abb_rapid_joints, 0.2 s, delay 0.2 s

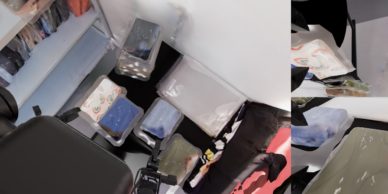R joints 12 -38 72 -88 -131 -40 22, 164 -152 38, 70 28 -65, -61 -24 -76, 79. L joints 39 19 0 -51 87 14 -55, 33 319 31, 81 -28 -51, 49 -15 86, 73. Camera 194 -49 1044, 14 11 -98, 60 -80 0
T_ROB_R: MoveAbsJ [12.0,-38.4,72.4,-88.0,-131.4,-40.1,22.3], vmax, fine, tool0;
T_ROB_R: g_MoveTo 79.3;
T_ROB_L: MoveAbsJ [38.9,19.4,0.3,-51.2,87.0,14.2,-55.0], vmax, fine, tool0;
T_ROB_L: g_MoveTo 73.1;

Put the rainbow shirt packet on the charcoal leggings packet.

T_ROB_R: MoveAbsJ [12.1,-38.4,72.5,-88.0,-131.4,-40.2,22.3], vmax, fine, tool0;
T_ROB_R: g_MoveTo 79.8;
T_ROB_L: MoveAbsJ [38.4,19.5,0.3,-51.2,87.0,13.9,-55.4], vmax, fine, tool0;
T_ROB_L: g_MoveTo 73.7;
